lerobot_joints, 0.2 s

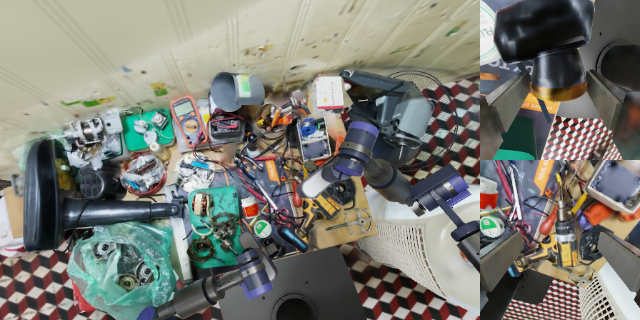R joints 150 -79 -115 -81 39 130 28, 466 -163 219, 0 0 -100, 34 -94 0, 73. L joints 53 90 -32 -92 -47 101 -9, 269 46 61, -21 -17 -96, -94 -24 25, 53. Camera 461 77 1141, 14 -5 -99, -31 -95 0
{"right_j1.pos": 150.4, "right_j2.pos": -79.1, "right_j3.pos": -115.1, "right_j4.pos": -81.1, "right_j5.pos": 39.0, "right_j6.pos": 130.0, "right_j7.pos": 27.7, "right_grip.pos": 81, "left_j1.pos": 53.3, "left_j2.pos": 90.0, "left_j3.pos": -32.1, "left_j4.pos": -92.3, "left_j5.pos": -47.0, "left_j6.pos": 100.8, "left_j7.pos": -8.8, "left_grip.pos": 59}

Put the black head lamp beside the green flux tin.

{"right_j1.pos": 150.2, "right_j2.pos": -79.2, "right_j3.pos": -115.1, "right_j4.pos": -81.0, "right_j5.pos": 39.0, "right_j6.pos": 130.0, "right_j7.pos": 27.7, "right_grip.pos": 81, "left_j1.pos": 53.7, "left_j2.pos": 89.9, "left_j3.pos": -31.5, "left_j4.pos": -91.2, "left_j5.pos": -46.5, "left_j6.pos": 99.7, "left_j7.pos": -8.2, "left_grip.pos": 52}
